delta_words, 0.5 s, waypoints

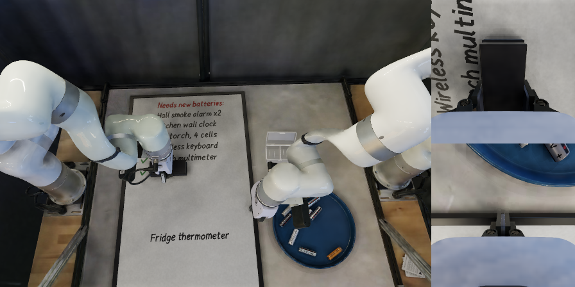R 113 953 229, -15 99 -1, 4 0 -100, 0. L -171 946 364, 0 100 1, 3 1 -100, 44. Camera 979, -1 90 43, 100 1 0

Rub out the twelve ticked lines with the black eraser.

R right 0 L left 64 near 4 tipnear 1 close 3
